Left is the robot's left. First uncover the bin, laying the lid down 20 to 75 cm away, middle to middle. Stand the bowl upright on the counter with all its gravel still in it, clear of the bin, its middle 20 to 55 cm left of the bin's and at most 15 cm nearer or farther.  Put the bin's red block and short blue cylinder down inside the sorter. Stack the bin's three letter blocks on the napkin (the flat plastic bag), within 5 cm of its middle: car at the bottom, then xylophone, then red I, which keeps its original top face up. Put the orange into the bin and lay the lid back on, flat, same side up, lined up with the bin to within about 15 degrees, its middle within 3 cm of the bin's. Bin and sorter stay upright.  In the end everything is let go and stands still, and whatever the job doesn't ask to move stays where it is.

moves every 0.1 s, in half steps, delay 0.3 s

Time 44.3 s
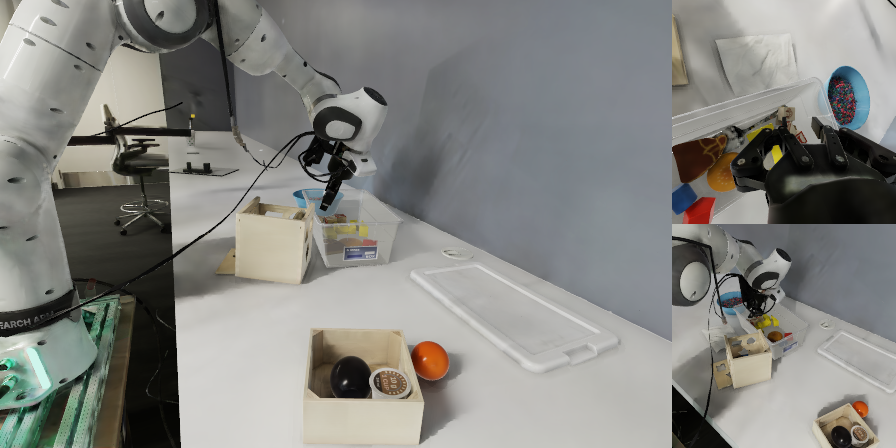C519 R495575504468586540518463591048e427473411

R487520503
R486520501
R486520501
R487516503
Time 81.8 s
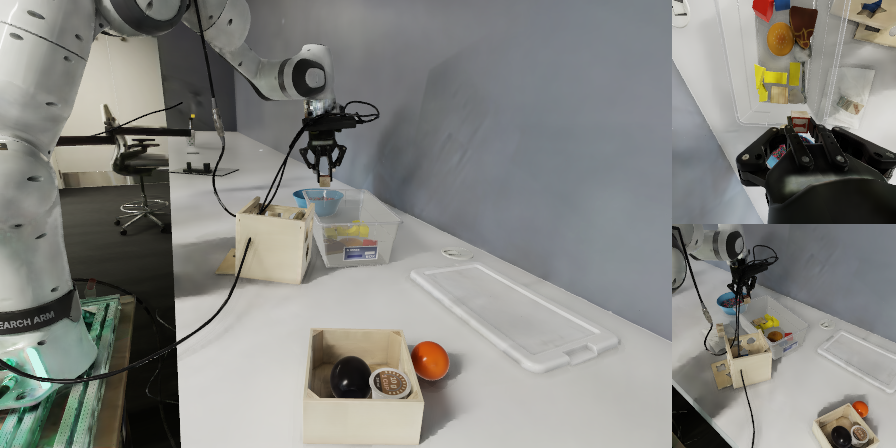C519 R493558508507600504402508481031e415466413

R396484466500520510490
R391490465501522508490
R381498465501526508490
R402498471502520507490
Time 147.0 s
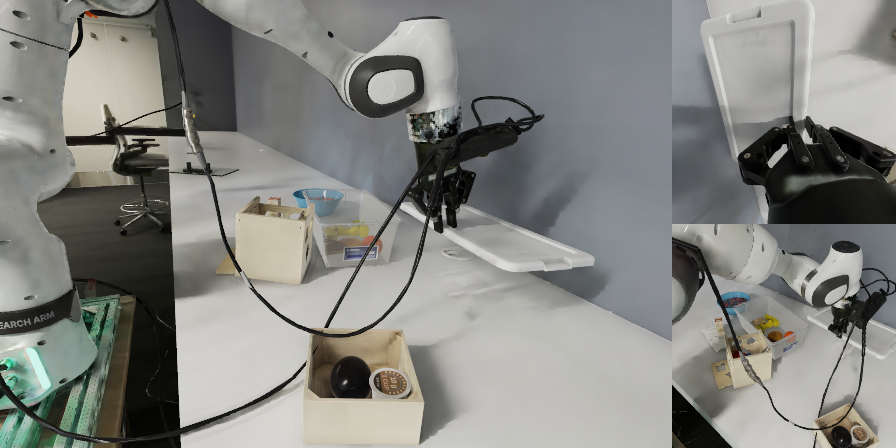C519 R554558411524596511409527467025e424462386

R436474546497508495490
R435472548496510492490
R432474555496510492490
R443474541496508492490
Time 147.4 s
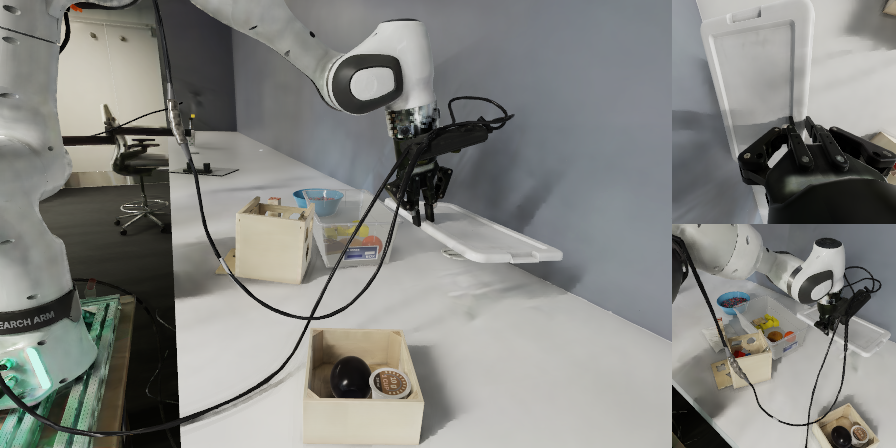C519 R545558419523597510408525469025e419459387

R440474544498508493490
R439474546498508493490
R433474554498510493490
R444474542496508492490
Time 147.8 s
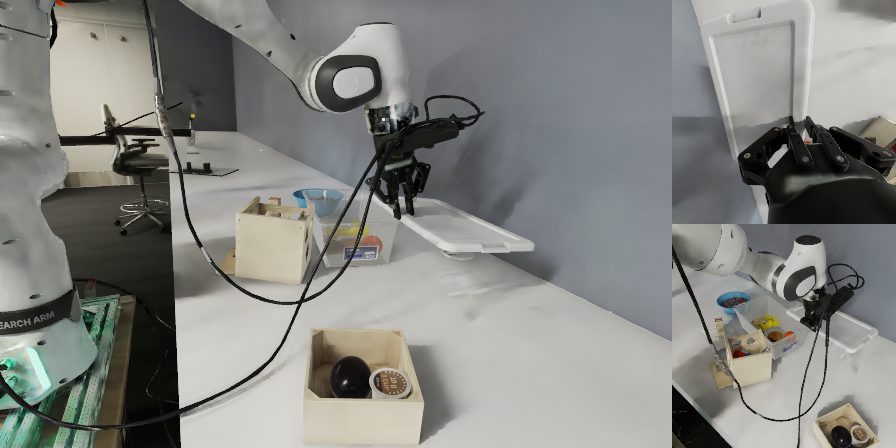C519 R536558429523597509408525471025e413457388

R442474546498508490490
R441474547498508490490
R436474553499510492490
R447474542499508492490
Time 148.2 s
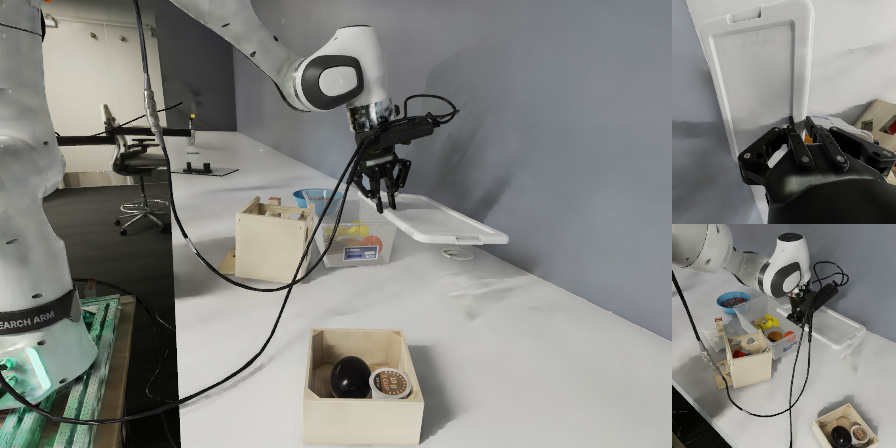C519 R529557437524597509407525473025e410455389

R446474544499508492490
R445474545499508492490
R440474554499508492490
R450476542499508492490
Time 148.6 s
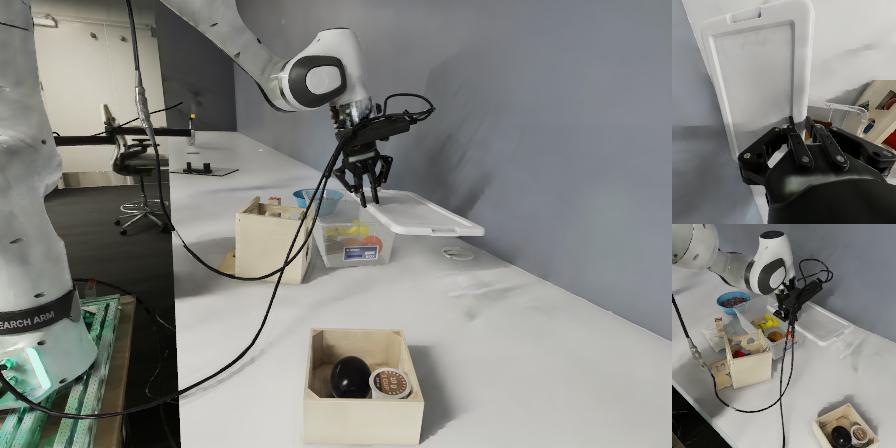C519 R521557447524597508407526475025e406454390

R448476545499508492490
R446476546499508492490
R440476554499508492490
R451476540499506492490
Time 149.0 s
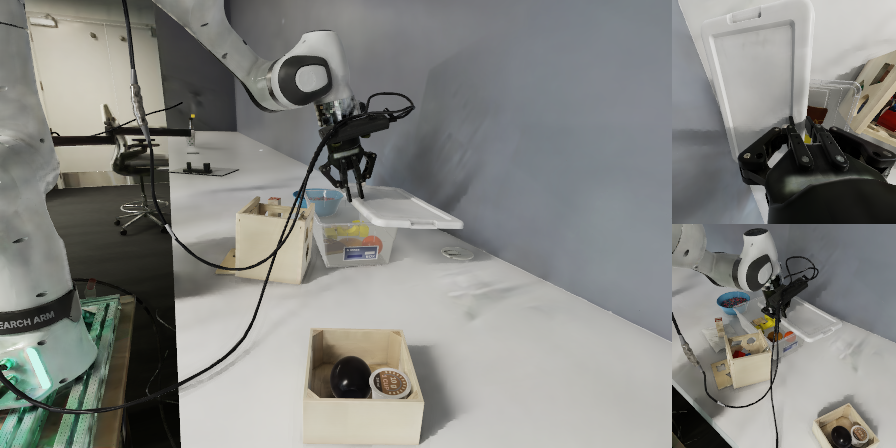C519 R513557456525597508406526476025e403453390

R447478542498506493490
R444480542498508493490
R441482547496508492490
R451482535496506492490
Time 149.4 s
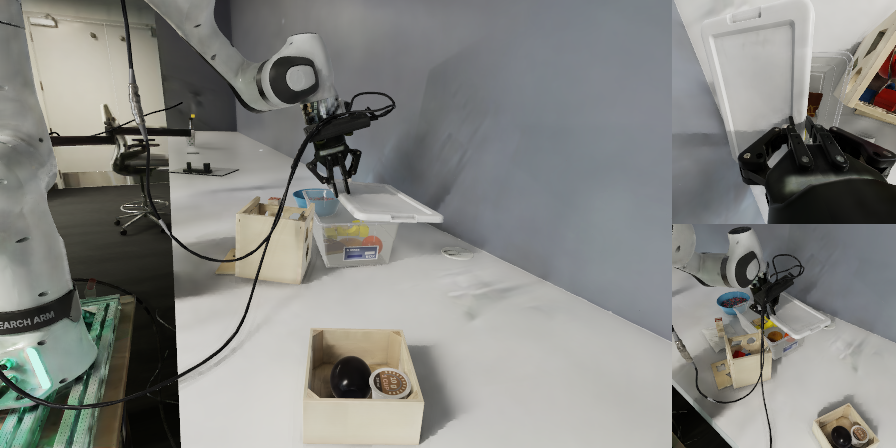C519 R506557465526596508406527478025e401453391

R458494523498506493490
R466504511498506493490
R474504500498506493490
R483510496498506493490
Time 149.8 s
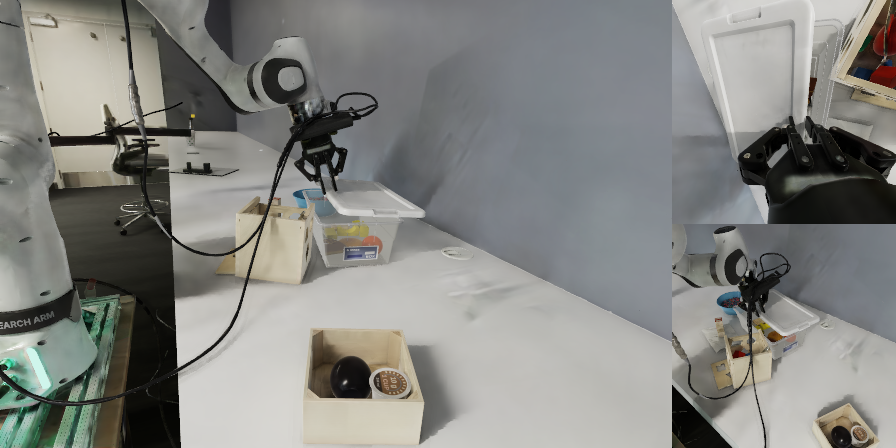C519 R498557474527596508406528479025e399453393

R488510495499504492490
R494510495501504493490
R495508496501504493490
R497506497501502493490
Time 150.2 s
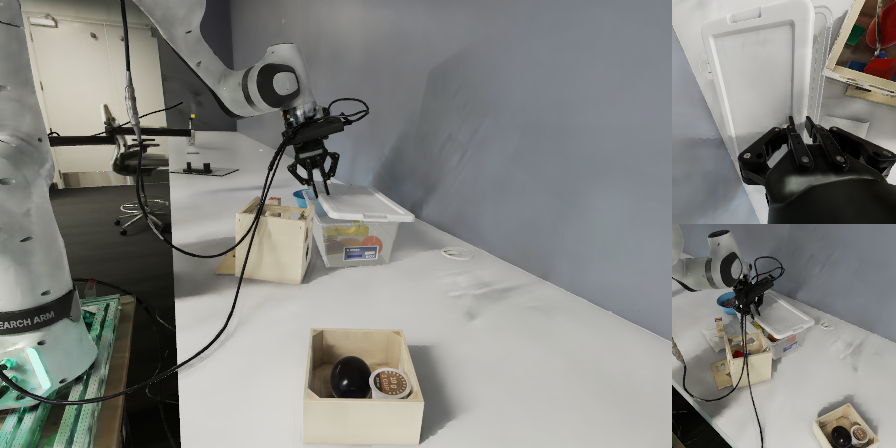C519 R494561475526596506406527479025e399453393

R497506497501502493490
R494510498499502494490
R494514498499504494490
R494510498499504494490
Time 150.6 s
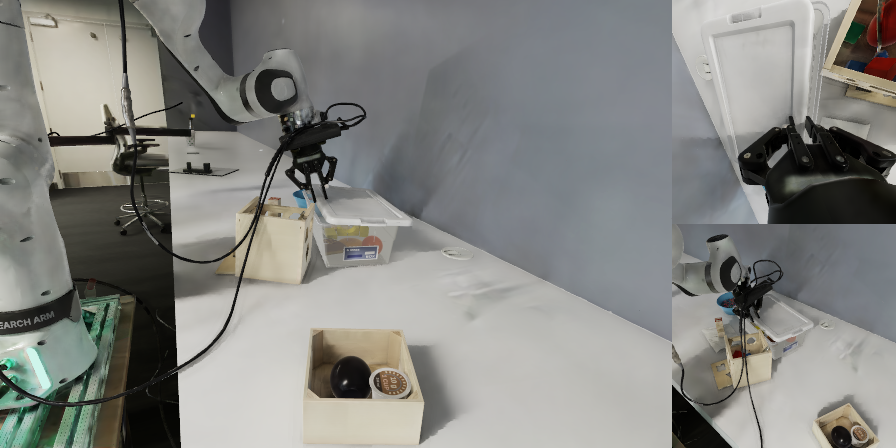C519 R493563474527596506406528480025e399453393

R494506498499504494490
R494504498
R494504498
R494504498
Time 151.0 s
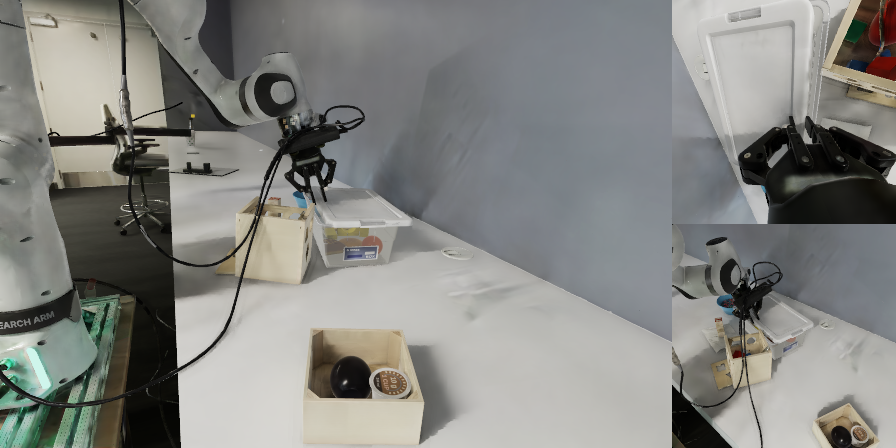C519 R492565474528596506406528480025e399453393

R494504498
R494504498
R495504496
R495504496
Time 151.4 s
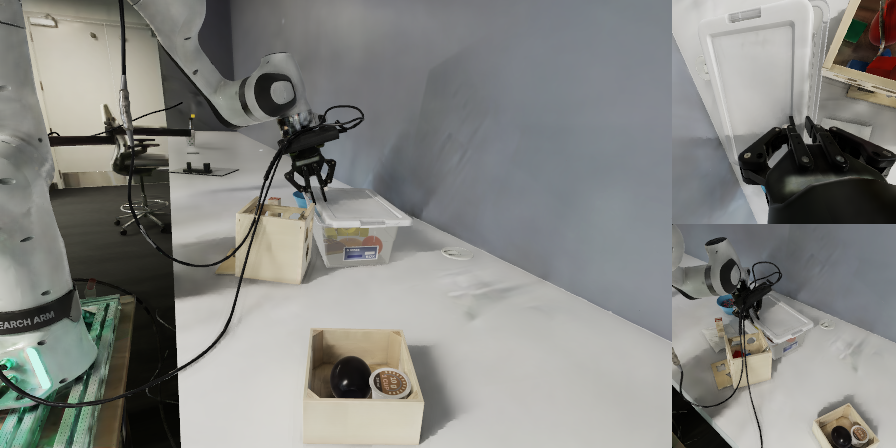C519 R493565474528596506406529480025e399453393

R497502497500502497514
R500500497500502497507
R500496497500502497514
R501490498500502497506
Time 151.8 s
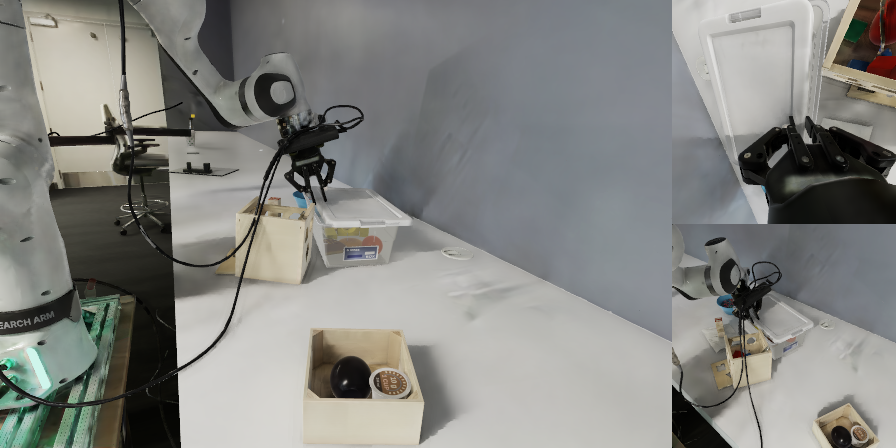C519 R493565474529596506406529480025e399453393

R500472497500502497505
R495456496
R489418494500502497515
R482382493500502497515
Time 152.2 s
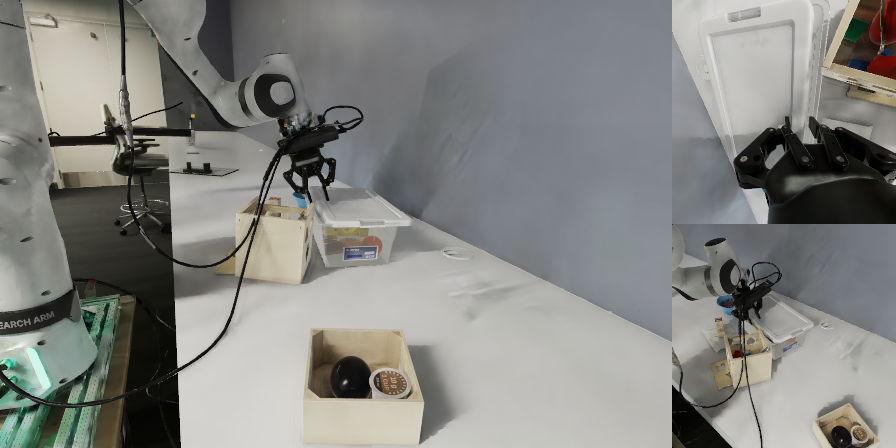C519 R492565475529596506406529480039e399453393

R481376492500502500512
R479384491
R484420492
R488454493
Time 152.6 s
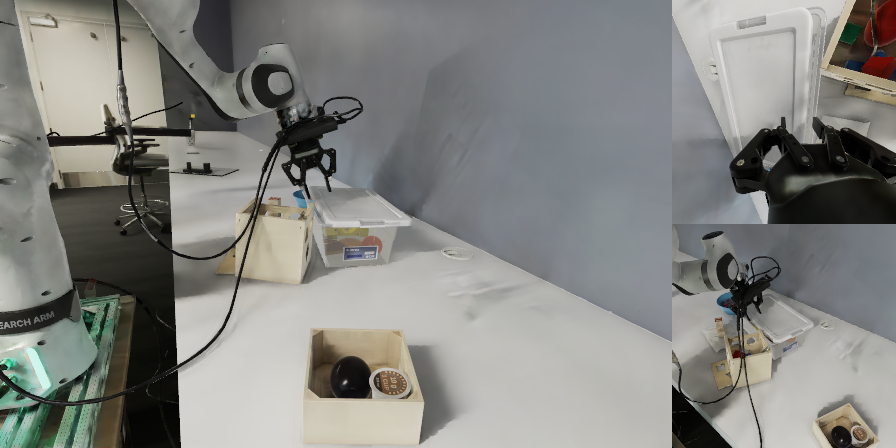C519 R492558475530595506407530481053e396452392

R491476495
R494486495
R494486495
R494486495
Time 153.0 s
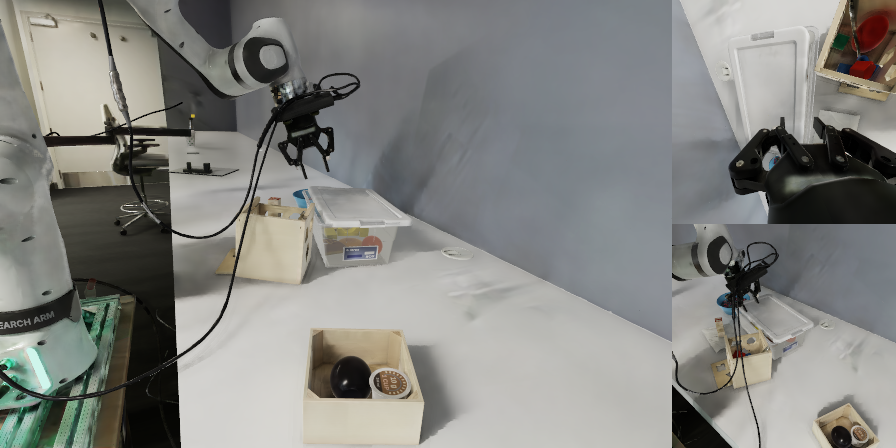C519 R491547474530595506407531482054e391451389

R495484496
R497484497
R500488497
R500494497
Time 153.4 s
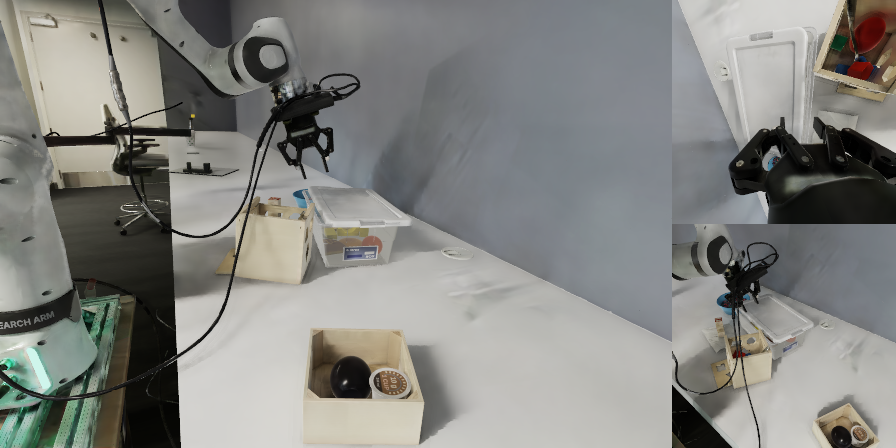C519 R490547474529595506406530481054e391451389

hold
hold
hold
hold
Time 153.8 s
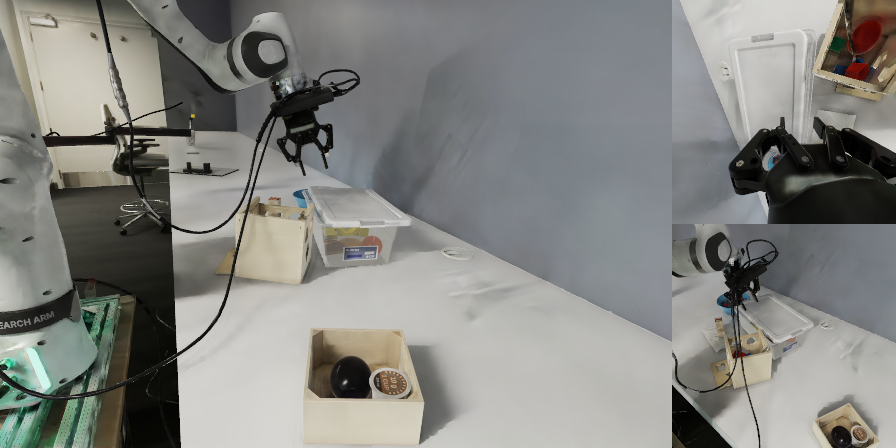C519 R490545474529595506406530481054e390451388

hold
hold
hold
hold
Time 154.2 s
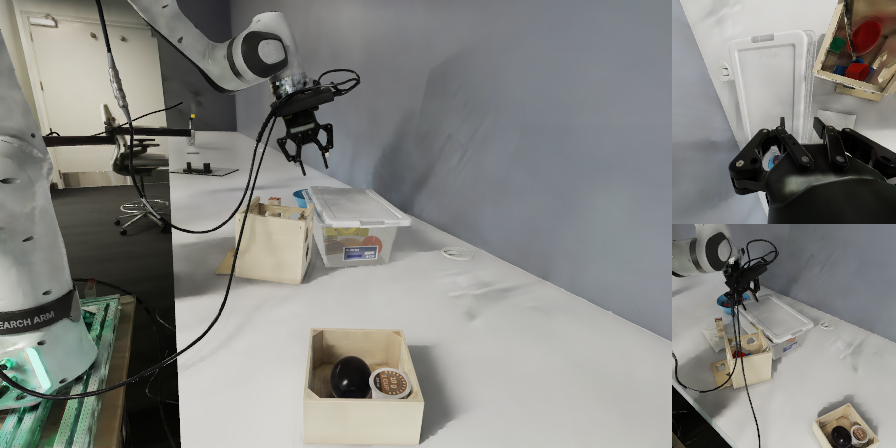C519 R490545474529595506406530481054e390451388

hold
hold
hold
hold
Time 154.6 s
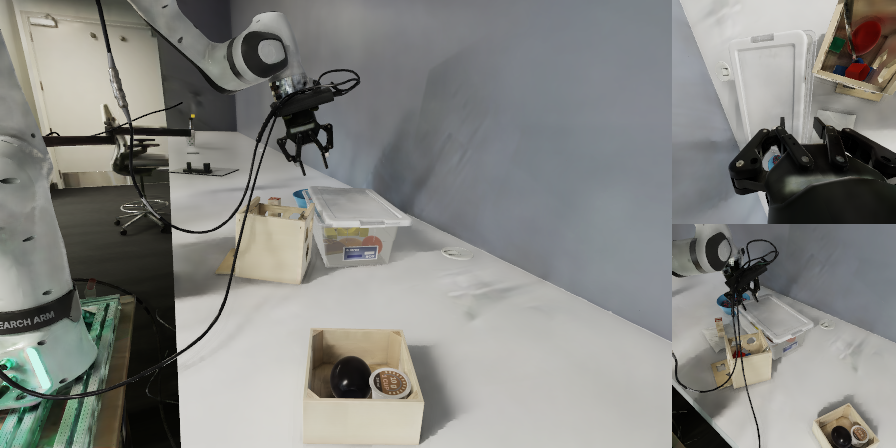C519 R490545473529595506406530481054e390451388

hold
hold
hold
hold
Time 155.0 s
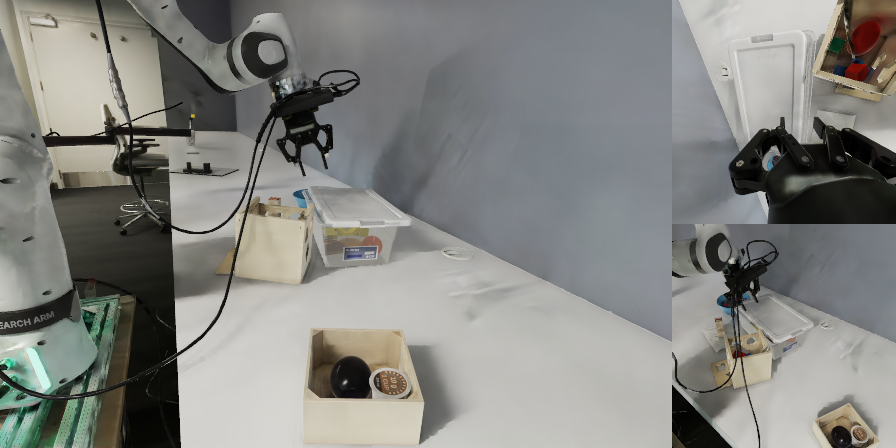C519 R489546473529596506406530481054e390451388

done
